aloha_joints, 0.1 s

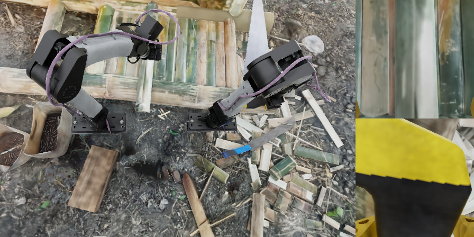R joints -68 96 50 -45 3 13, 90 -473 172, -5 -2 -100, -99 -16 6, 53. L joints -40 86 50 -29 -16 -33, 283 48 235, 48 -5 -87, -7 -100 2, 86. Camera -210 2 988, 26 -10 -96, -4 -99 9
[-0.703, 1.509, 0.871, -0.502, -0.282, -0.573, 0.91, -1.184, 1.676, 0.877, -0.777, 0.057, 0.230, 0.56]

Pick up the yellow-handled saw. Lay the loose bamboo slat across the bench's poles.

[-0.703, 1.509, 0.871, -0.502, -0.282, -0.573, 0.91, -1.172, 1.700, 0.887, -0.765, 0.100, 0.251, 0.69]
